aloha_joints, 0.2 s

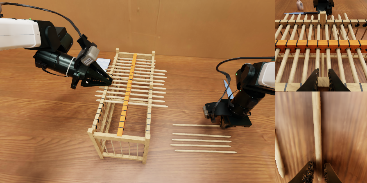R joints -14 113 70 -47 0 -108, 330 -338 14, 0 0 -100, 100 5 0, 14. L joints -3 110 83 -62 66 89, 351 80 187, -4 -91 -42, -100 4 0, 12. Camera 23 -31 523, 66 3 -75, 7 -100 2
[-0.048, 1.920, 1.452, -1.090, 1.144, 1.555, 0.12, -0.247, 1.978, 1.214, -0.814, 0.009, -1.881, 0.15]

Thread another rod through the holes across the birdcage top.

[-0.049, 1.943, 1.464, -1.104, 1.139, 1.566, 0.00, -0.246, 1.980, 1.210, -0.814, 0.015, -1.880, 0.15]
